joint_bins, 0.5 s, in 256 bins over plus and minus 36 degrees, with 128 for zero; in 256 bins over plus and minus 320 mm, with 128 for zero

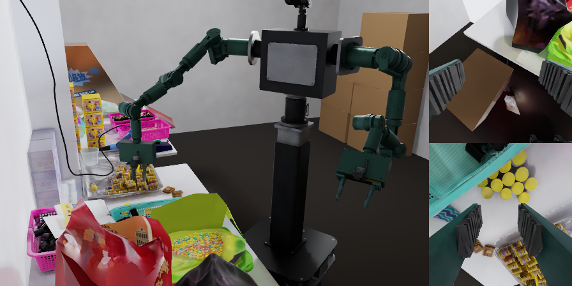R joints -33 73 119 -11 -15 68 -34, 650 -400 183, 2 2 -100, 43 -90 -1, 39. L joints 72 81 -90 -107 3 79 -17, 551 479 313, 73 1 -68, 2 -100 0, 80. Torso joints 62. Base. Camera 1697 789 909, -75 -56 -34, -60 80 0

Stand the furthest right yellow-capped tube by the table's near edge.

137 130 138 126 111 142 127 124 114 122 131 114 123 156 128 255 114 128 128 128
